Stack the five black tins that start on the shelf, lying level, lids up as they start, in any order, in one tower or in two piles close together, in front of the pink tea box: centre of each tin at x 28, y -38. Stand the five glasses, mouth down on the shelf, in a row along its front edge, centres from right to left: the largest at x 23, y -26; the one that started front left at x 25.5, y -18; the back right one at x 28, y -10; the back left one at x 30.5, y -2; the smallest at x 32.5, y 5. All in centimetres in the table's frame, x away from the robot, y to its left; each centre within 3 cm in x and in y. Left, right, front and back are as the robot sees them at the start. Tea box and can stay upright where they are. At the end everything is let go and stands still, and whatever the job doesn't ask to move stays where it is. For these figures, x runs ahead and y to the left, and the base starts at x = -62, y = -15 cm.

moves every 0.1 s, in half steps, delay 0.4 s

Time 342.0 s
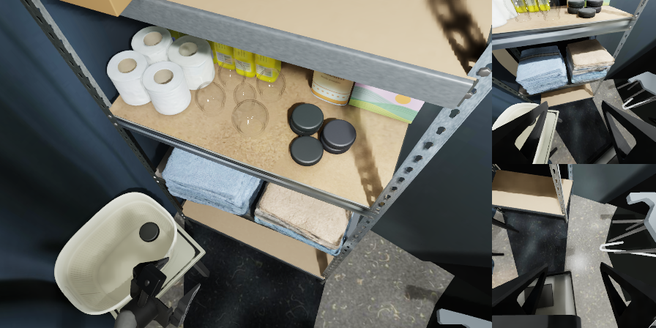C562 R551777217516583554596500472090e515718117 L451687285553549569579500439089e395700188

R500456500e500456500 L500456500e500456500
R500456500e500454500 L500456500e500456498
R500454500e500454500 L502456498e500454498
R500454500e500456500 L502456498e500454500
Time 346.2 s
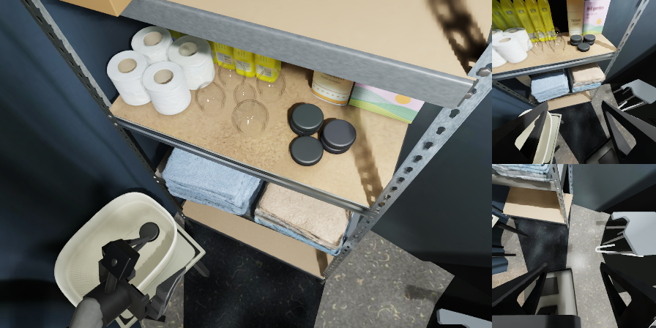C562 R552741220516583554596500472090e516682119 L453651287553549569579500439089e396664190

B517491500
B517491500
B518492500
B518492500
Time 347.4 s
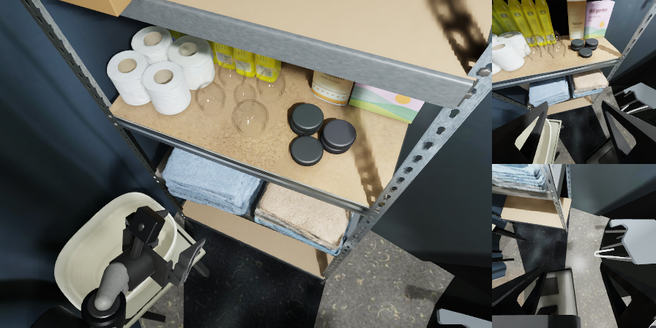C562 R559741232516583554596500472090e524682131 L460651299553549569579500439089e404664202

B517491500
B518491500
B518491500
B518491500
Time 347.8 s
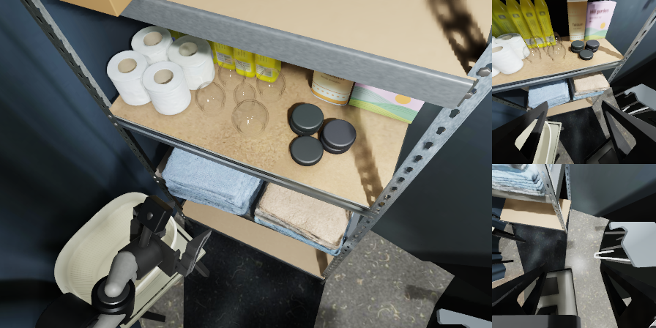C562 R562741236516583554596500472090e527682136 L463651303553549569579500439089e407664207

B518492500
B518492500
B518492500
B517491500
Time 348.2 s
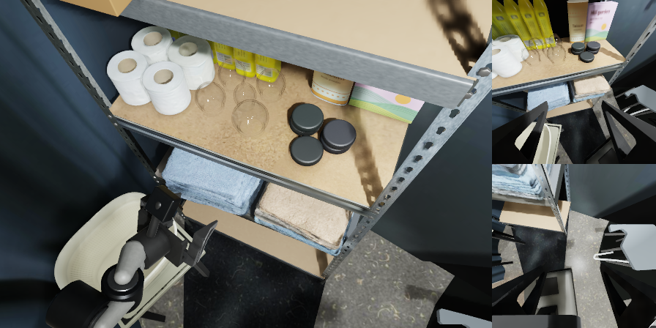C562 R565741240516583554596500472090e530682140 L466651308553549569579500439089e409664211

B517491500
B517491500
B518491500
B518492500
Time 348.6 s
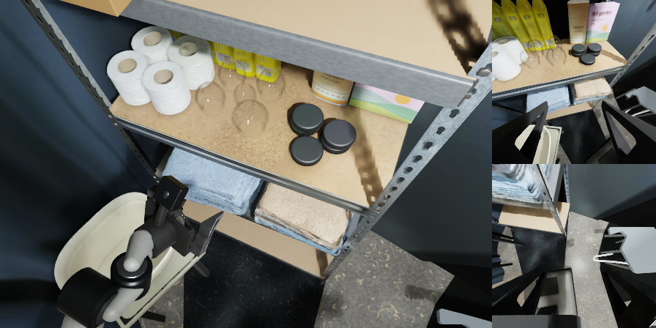C562 R567741245516583554596500472090e532682144 L468651312553549569579500439089e412664215

B518492500
B518492500
B517491500
B517491500
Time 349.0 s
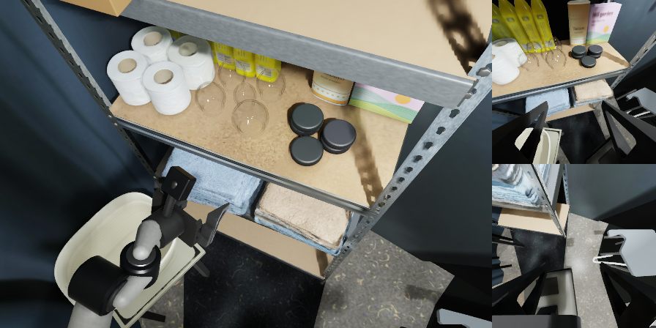C562 R570741249516583554596500472090e535682148 L471651316553549569579500439089e415664219

B517491500
B518491500
B518492500
B518492500
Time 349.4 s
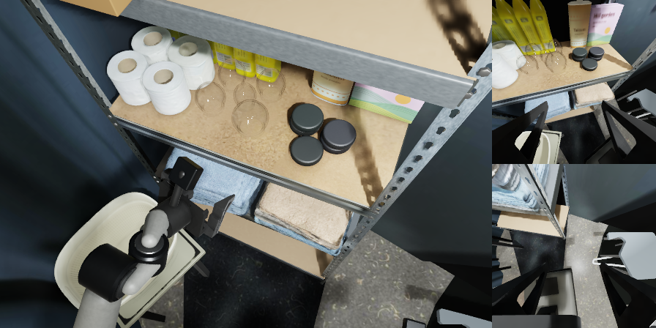C562 R573741253516583554596500472090e537682152 L474651320553549569579500439089e417664223

B518492500
B518491500
B518491500
B518491500
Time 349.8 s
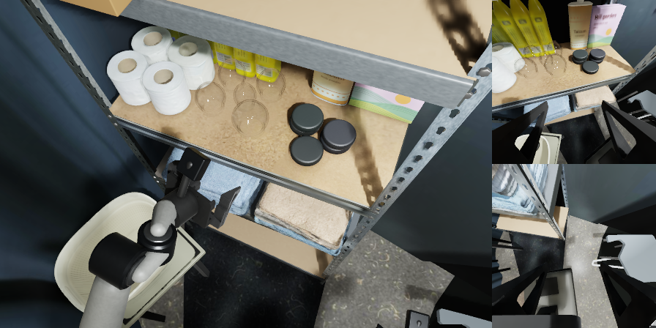C562 R575741257516583554596500472090e540682156 L476651324553549569579500439089e420664227

B517491500
B517492500
B517492500
B518492500
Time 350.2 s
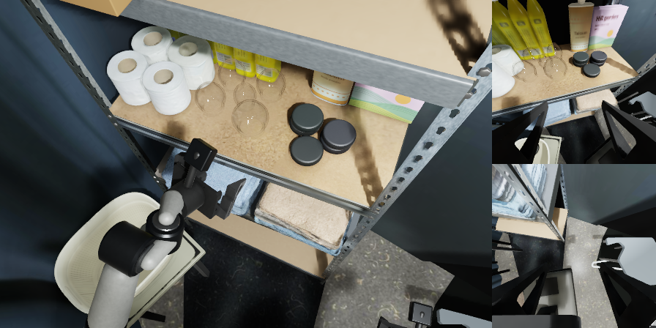C562 R578741261516583554596500472090e543682160 L479651328553549569579500439089e423664231

B518491500
B518491500
B518491500
B518491500
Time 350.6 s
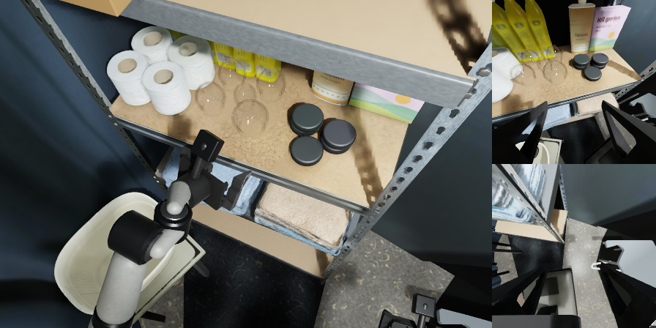C562 R580741265516583554596500472090e545682164 L481651332553549569579500439089e425664235

B517492500
B517492500
B517492500
B518491500
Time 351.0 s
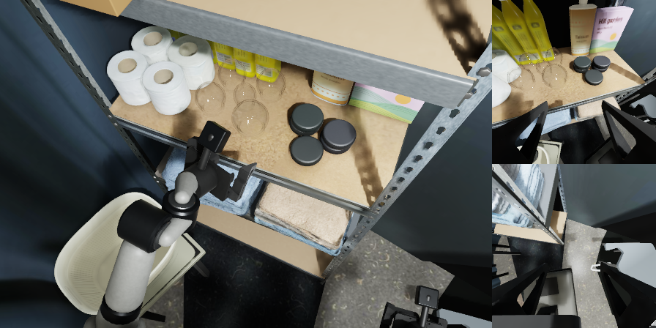C562 R583741269516583554596500472090e548682169 L484651337553549569579500439089e428664240

B518491500
B518491500
B518491500
B517491500
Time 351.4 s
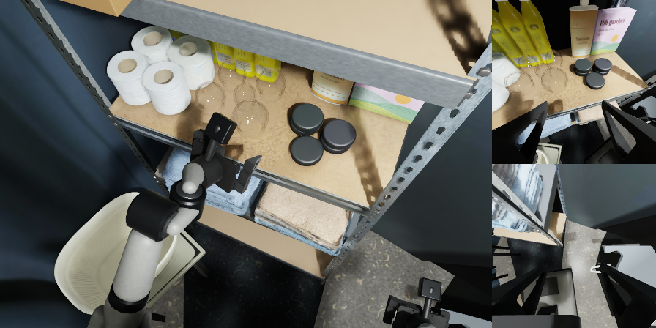C562 R586741273516583554596500472090e550682172 L487651340553549569579500439089e430664243

B517492500
B517492500
B518492500
B518491500
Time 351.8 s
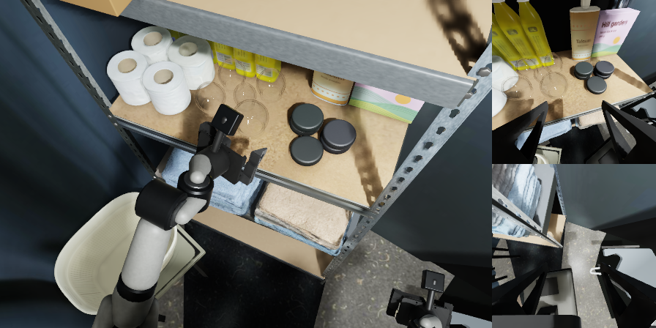C562 R589741278516583554596500472090e553682177 L490651345553549569579500439089e433664248

B518491500
B513493500
B508495500
B504497500
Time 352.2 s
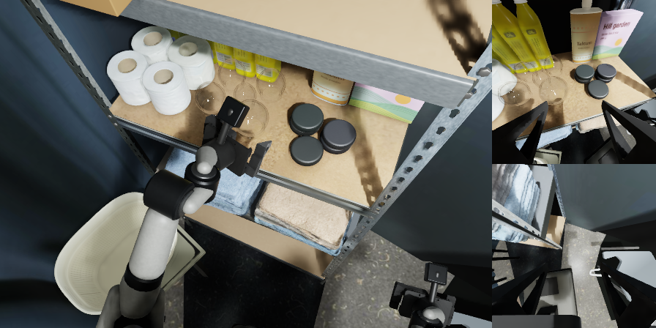C562 R591741282516583554596500472090e556682181 L492651349553549569579500439089e436664252

hold
hold
hold
L518510495496500503500
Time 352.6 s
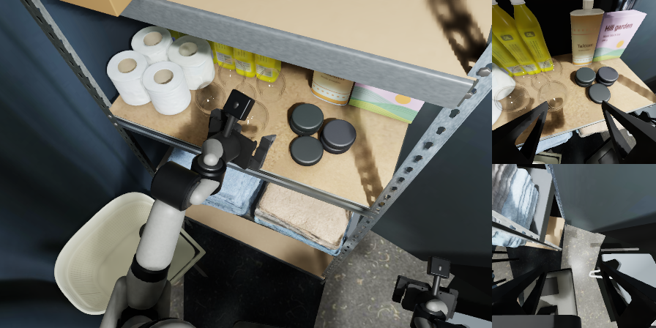C562 R593741284516583554596500472090e558682184 L494651352553549569579500439089e438664255

L535522491494498503500
L558538481491498505500
L567544478489498506500e538510511
L573548475487498506500e544510510
L567542478489498508500
L556530482493498505500
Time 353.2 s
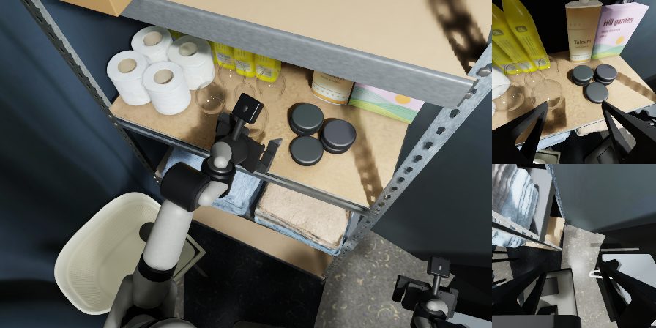C562 R593741285516583554596500472090e558682184 L500656350551552568580501440089e441666255

L543522488494498503500
L519510495
L508504497
hold
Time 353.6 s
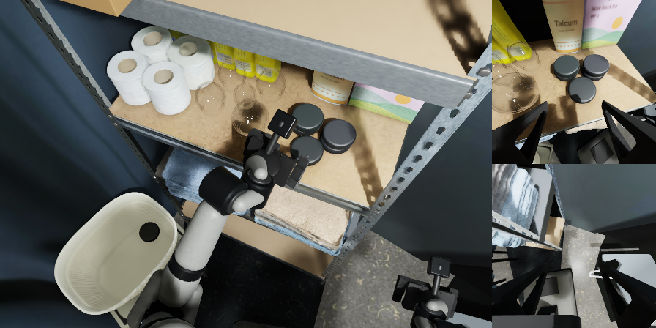C562 R593741285516583554596500472090e558682184 L514666344548560564580500440089e449668257

hold
hold
hold
hold
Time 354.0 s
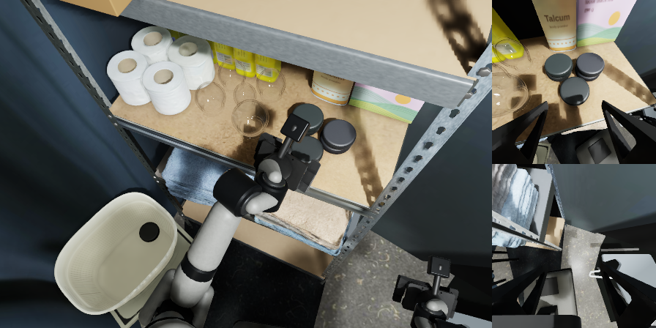C562 R593741285516583554596500472090e558682184 L516667344547561564581500441089e452669257

hold
L508518513
L516534524
L524538527
L524526525e517498506
L519518521e521500503
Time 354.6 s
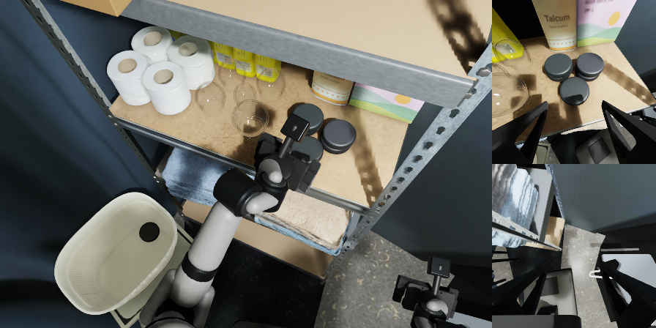C562 R593741285516583554596500472090e558682184 L516668345546561564581500442089e452669257

L520510513
L519510507
L514508510
L513508508
